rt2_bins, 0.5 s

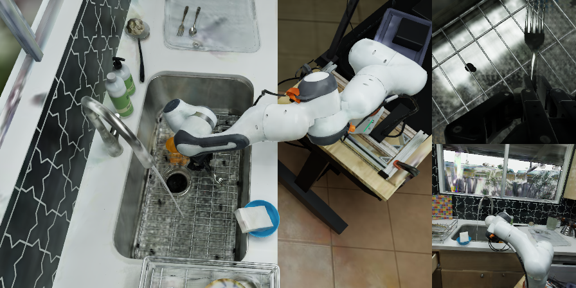R 574 -255 48, -7 43 -90, 99 14 -1, 13. Camera 925 188 1346, -31 -34 -89, -74 67 0

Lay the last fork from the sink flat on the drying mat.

0 128 128 131 128 128 128 255
